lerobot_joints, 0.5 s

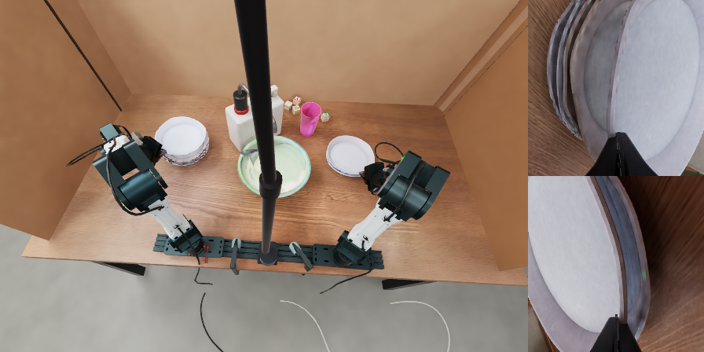R joints -34 100 43 -10 -39 38, 330 -357 43, 61 32 -73, -66 -31 -69, 2. L joints 43 96 60 -34 39 -20, 326 424 110, 63 -26 -74, 60 -44 67, 3. Camera -187 6 878, 49 3 -87, 7 -100 1
{"right_j1.pos": -34.4, "right_j2.pos": 100.0, "right_j3.pos": 42.9, "right_j4.pos": -9.7, "right_j5.pos": -39.2, "right_j6.pos": 37.5, "right_grip.pos": 3, "left_j1.pos": 43.3, "left_j2.pos": 95.8, "left_j3.pos": 60.4, "left_j4.pos": -34.3, "left_j5.pos": 38.6, "left_j6.pos": -19.8, "left_grip.pos": 3}

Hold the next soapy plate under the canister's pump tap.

{"right_j1.pos": -34.4, "right_j2.pos": 100.0, "right_j3.pos": 42.9, "right_j4.pos": -9.7, "right_j5.pos": -39.2, "right_j6.pos": 37.5, "right_grip.pos": 0, "left_j1.pos": 43.1, "left_j2.pos": 99.6, "left_j3.pos": 57.8, "left_j4.pos": -27.1, "left_j5.pos": 39.3, "left_j6.pos": -22.3, "left_grip.pos": 0}
